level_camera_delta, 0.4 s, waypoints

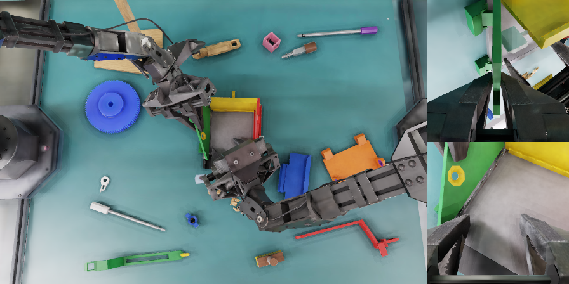R -9 772 164, -39 56 73, 89 2 46, 44. L -67 748 205, 45 72 -53, 85 -53 -2, 4. Camera 792, -4 97 22, 100 5 0

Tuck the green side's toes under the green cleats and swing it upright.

R506511500500500496501 L505499500502501522496
